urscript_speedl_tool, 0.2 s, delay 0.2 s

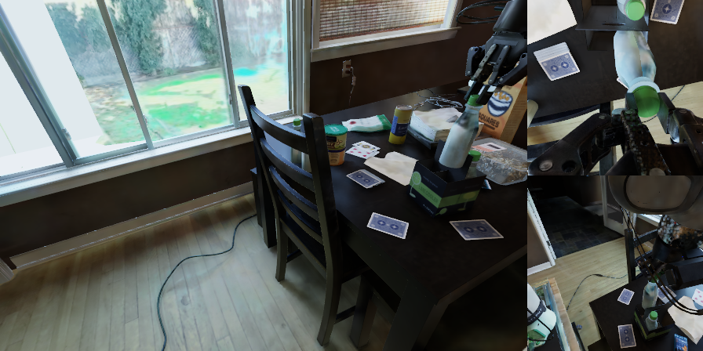R 432 181 534, -26 97 -4, 15 0 -99, 25. Camera 485, -4 54 84, 100 7 0

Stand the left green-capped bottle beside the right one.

speedl(in_tool([-0.074, -0.066, 0.017, 0.01, 0.00, 0.03]), a=5)
rq_move(255)
